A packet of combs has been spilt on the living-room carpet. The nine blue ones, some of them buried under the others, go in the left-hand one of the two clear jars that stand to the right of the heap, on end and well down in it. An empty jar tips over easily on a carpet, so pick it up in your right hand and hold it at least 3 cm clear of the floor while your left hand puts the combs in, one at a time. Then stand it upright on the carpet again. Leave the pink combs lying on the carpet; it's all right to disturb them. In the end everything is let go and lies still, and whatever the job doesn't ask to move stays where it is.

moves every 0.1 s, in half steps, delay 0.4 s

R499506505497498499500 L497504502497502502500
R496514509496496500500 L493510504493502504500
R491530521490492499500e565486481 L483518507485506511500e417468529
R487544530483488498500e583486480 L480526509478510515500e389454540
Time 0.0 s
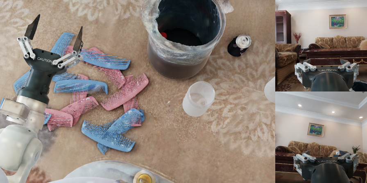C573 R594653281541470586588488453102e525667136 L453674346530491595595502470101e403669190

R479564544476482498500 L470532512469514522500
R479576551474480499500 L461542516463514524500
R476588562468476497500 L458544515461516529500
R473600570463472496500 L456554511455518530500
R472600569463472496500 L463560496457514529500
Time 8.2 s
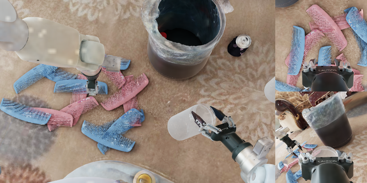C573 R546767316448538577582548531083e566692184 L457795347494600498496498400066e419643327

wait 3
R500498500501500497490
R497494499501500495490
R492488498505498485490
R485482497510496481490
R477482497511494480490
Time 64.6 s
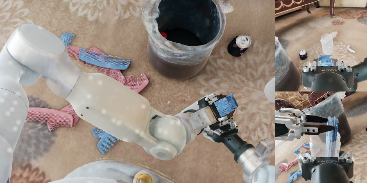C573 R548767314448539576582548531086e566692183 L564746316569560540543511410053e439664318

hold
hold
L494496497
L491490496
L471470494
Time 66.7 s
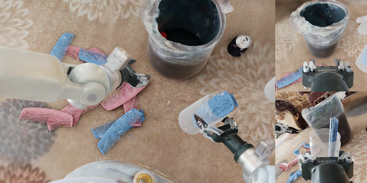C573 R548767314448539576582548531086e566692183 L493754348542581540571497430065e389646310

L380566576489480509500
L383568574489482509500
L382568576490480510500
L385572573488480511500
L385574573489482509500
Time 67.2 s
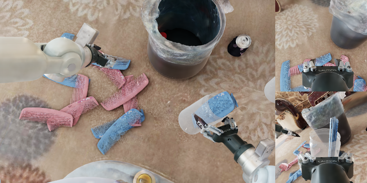C573 R548767314448539576582548531086e566692183 L468766364530588537581497441065e384645307

L387574572491482508500e541546507
L385574565489482509500e552552507
L412564552492486507500
L431554544497490506500
L456540523
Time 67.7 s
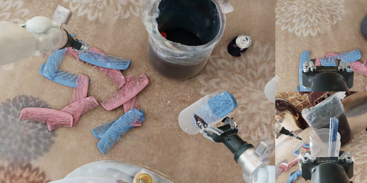C573 R548767314448539576582548531086e566692183 L441784381519593530589497455065e390650309

L472526511
L487510505
L497504502
hold
hold
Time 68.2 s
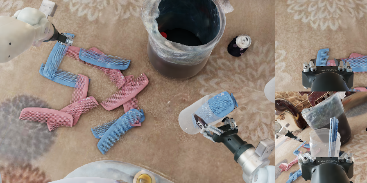C573 R548767314448539576582548531086e566692183 L425797391513596527593498462065e402660311

hold
hold
hold
hold
hold
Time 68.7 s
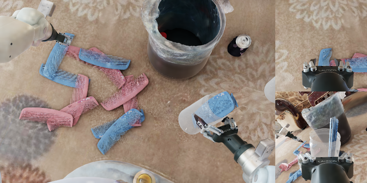C573 R548767314448539576582548531086e566692183 L424798391512596527593498463065e403661311

L502504503
L504508507
L505508509
L501506511
L500506512
L501506511502500499500
L499506507
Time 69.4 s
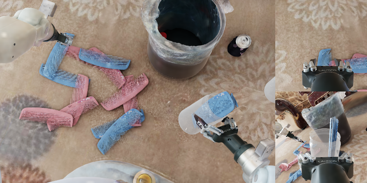C573 R548767314448539576582548531086e566692183 L425800392513596526593498462065e405662311

L497506502
L497508499
L500508500
L498508501
L496506500
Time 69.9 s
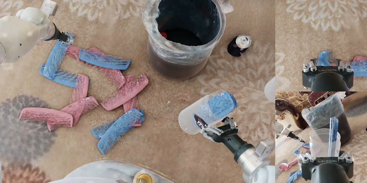C573 R548767314448539576582548531086e566692183 L425801393513595527593498462065e409664312

L496506500
L497506499
L500506500
L500500500
L500500500
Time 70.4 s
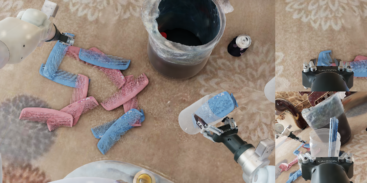C573 R548767314448539576582548531086e566692183 L425803394513595527593498462065e411666312

hold
hold
L499498498500500500460
L499498498500500500460
L503498498499500498460
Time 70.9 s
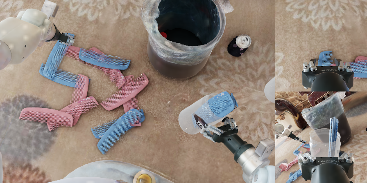C573 R548767314448539576582548531086e566692183 L425803394513595527593498462066e412666312

L506500499499500498460
L506500499500500500460
L503500498500500500460
L503500498
hold
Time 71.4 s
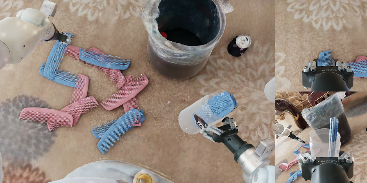C573 R548767314448539576582548531086e566692183 L424803394513595528593498462048e412666312

hold
hold
L500492500
L500482500
L507450501508500498490
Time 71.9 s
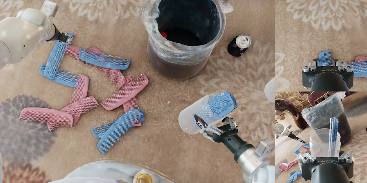C573 R548767314448539576582548531086e566692183 L425803394513595528592498462048e410665311

L518422499513502495490
L555406475515508489490
L588402461516514488490
L615404444515518487490
L618408437516518488490
L620408436516518488490e453474469
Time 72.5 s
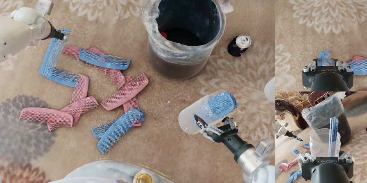C573 R548767314448539576582548531086e566692183 L424792393514593533593500462048e397657310

L617408435515518489490e463482471
L614408437515518487490
L615410439515518487490
L611414437514518488490
L614410437515518487490
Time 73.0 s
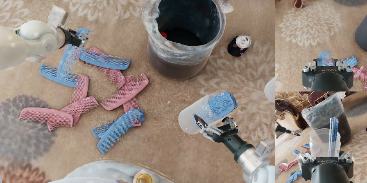C573 R548767314448539576582548531086e566692183 L449769381526586544587499450048e381645303

L610412439515516487490
L614414437515516487490e502518492
L616418436514518485490e508528493
L618422433514518485490
L613426436514518485490
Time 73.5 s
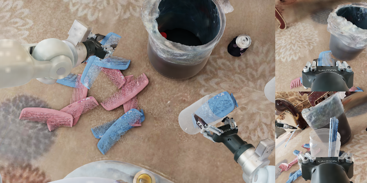C573 R548767314448539576582548531086e566692183 L479746364543575550577498436048e377643300

L618426433513518483490
L616432436513516483490
L621436433512518481490e543558503
L619440434512518481490e550564499
L617444435512516481490
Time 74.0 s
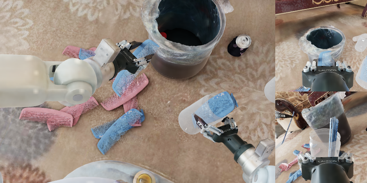C573 R548767314448539576582548531086e566692183 L505728351558563551567499426048e381649301

L620446436515516482490
L619452434518518483490
L621454438521518484490
L620460441522516485490e587562492
L612478454522514485490e583558485
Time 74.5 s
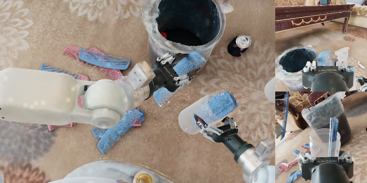C573 R548767314448539576582548531086e566692183 L536713334575546548554499416048e394663302

L601500468518512487490
L578530495513506490490
L564544512508504491490
L537546520504500495490
L522534518503500498490e521516488
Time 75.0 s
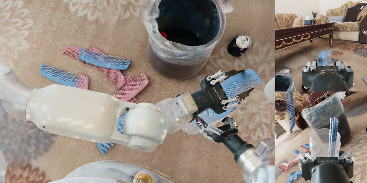C573 R548767314448539576582548531086e566692183 L567703320587525542541508409048e414677302

L510516510
L501508506
L500498504
hold
L501496502
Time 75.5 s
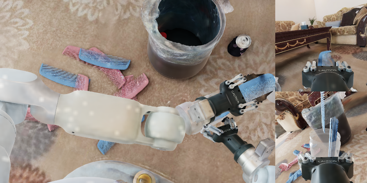C573 R548767314448539576582548531086e566692183 L579711321590518540539511408048e425682300

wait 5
L498508501497500502490
L498516501496502505490
L489536497497502506490
L479554496497502506490
L464578486
L456590484
L451602479e473520460
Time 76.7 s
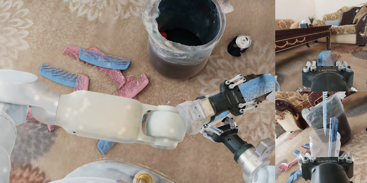C573 R548767314448539576582548531086e566692183 L579713321590519539538510408048e425682300

L451604482e476522458
L455592486
L461580492
L474554492
L482540492
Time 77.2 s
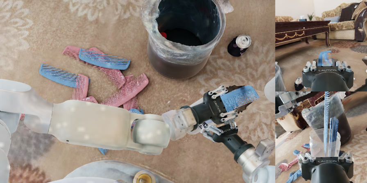C573 R548767314448539576582548531086e566692183 L570731318590521538537510408048e420684295

L492520493500500500519
L496514493500500500519
L499506494498500501516
L498504497499500503506
L498502497
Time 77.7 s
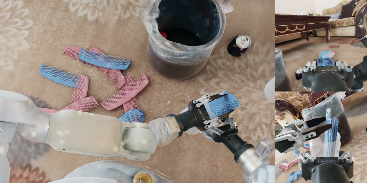C573 R548767314448539576582548531086e566692183 L563745317590522539538510408048e418687290

L497502499
L497504499
hold
hold
hold
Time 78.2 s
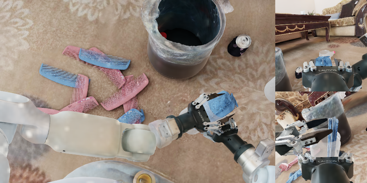C573 R548767314448539576582548531086e566692183 L563746316589522539538510408065e418687290

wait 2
L496494498
L493490495
L474474492
L459460489497502502500
L436470504488508511500
L424478520481514515500
L408500557482516524500
L404524571479520532500e430422535
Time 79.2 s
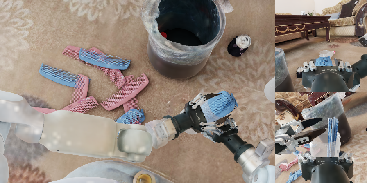C573 R548767314448539576582548531086e566692183 L557743315589524539537510408065e411682292

L402538583484522537500e451432530
L403544588490522538500
L402556586495520540500
L402562586498520540500
L402574579498522540500
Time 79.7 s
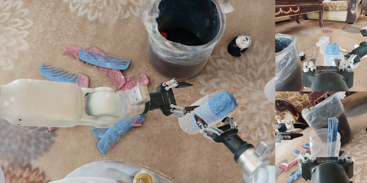C573 R548767314448539576582548531086e566692183 L536746324585550518521500402065e395668299

L403574585499520539500
L406580581501518538500e541500527
L408584578503518537500e550508527
L409588575503518537500
L407586576506520538500
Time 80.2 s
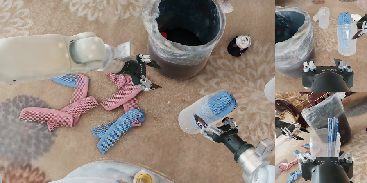C573 R548767314448539576582548531086e566692183 L512761344563577499500498400065e395657309

L412586571506518535500
L416586566506516531500
L435572551506510522500
L448560541503504514500
L467540523501500506500
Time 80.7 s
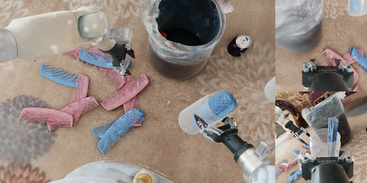C573 R548767314448539576582548531086e566692183 L487784363530595492480498402065e411658317

L480526509
L490512503
L500504500
hold
hold
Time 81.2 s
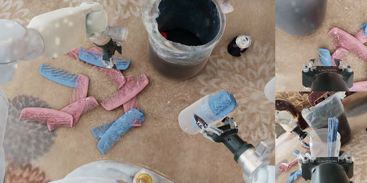C573 R548767314448539576582548531086e566692183 L477797371519598494475498403065e424663318

hold
hold
hold
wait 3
L505504497
L510506497498502501500
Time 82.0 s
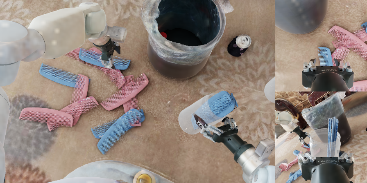C573 R548767314448539576582548531086e566692183 L477798372519598494475499403065e426663318

L508506498
L507506501
L505506501
L506504499
L502504499
L496504500
L497506499
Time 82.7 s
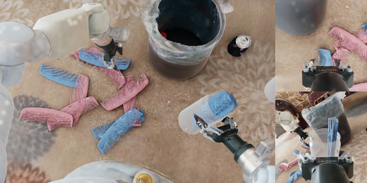C573 R548767314448539576582548531086e566692183 L479799371519598493474498403065e428664317

L500506500
L500506500
L498506501
L498506501
L498506501
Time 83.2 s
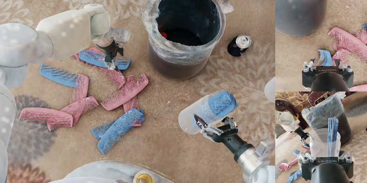C573 R548767314448539576582548531086e566692183 L479800371519598493474498403065e430665317

L498506501
L497506499
L500500500
hold
hold
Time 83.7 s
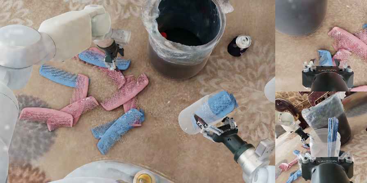C573 R548767314448539576582548531086e566692183 L480801371519598493474498403066e431666317

hold
L500500500500500500460
L500498500500500500460
L499498503502500499460
L498498504502500499460
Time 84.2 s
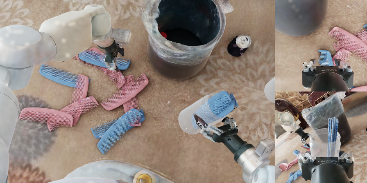C573 R548767314448539576582548531086e566692183 L480801371519598493474498403067e431666317

L497500502500500500460
L498500501500500500460
hold
hold
hold
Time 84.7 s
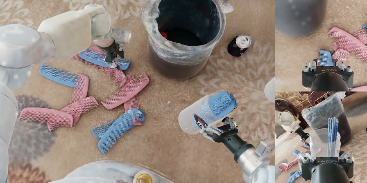C573 R548767314448539576582548531086e566692183 L480801371519598492474498403048e430666317

L498490501
L498482501
L506452499499498494490
L516424491498498488490
L532402471499496482490
L553392447497494479490
L574390421494492478490
